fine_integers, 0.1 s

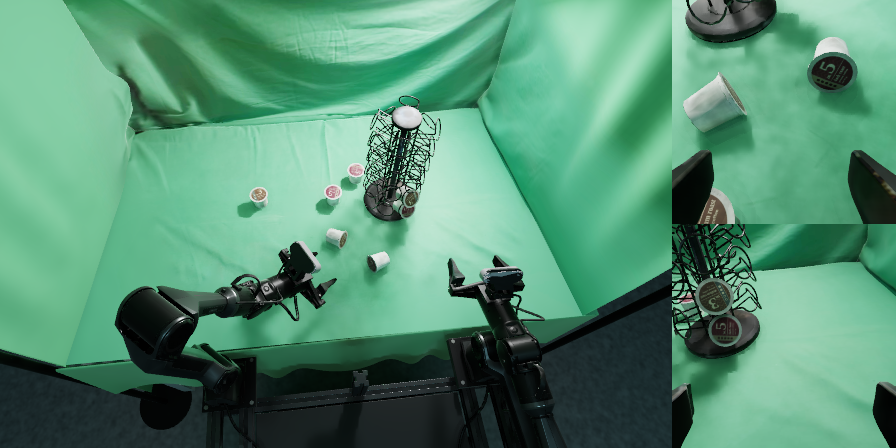R 176 -286 151, 95 6 -30, 3 -100 -9, 100. L 219 61 81, 49 -69 -53, -85 -53 -9, 75. Camera -163 46 991, 48 -3 -87, -8 -100 -1
17554,-28578,15078,-24619,421,-17935,9980,21911,6062,8122,21083,-12426,12331,7481

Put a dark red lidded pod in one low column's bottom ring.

17554,-28578,15079,-24619,421,-17936,9980,21952,2069,7212,19568,-13459,12403,7352
